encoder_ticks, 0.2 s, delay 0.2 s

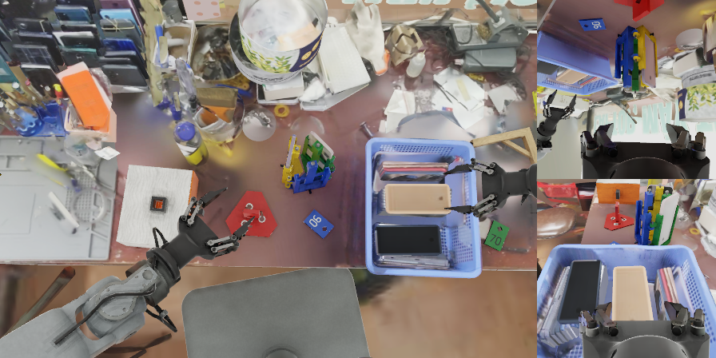R joints 49 1 -119 76 50 29 -62, 356 -416 130, 18 71 -68, 98 -21 3, 77. L joints 0 -14 70 -131 123 1 7, 375 33 279, 52 -77 -38, 83 56 0, 76. Camera 177 11 1228, 24 -4 -97, -18 -98 0
2605,2062,690,2913,2619,2375,1340,77,2050,1886,2845,553,3453,2059,2126,76

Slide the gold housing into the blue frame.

2580,2094,674,2872,2668,2405,1312,78,2050,1886,2845,553,3453,2059,2126,76
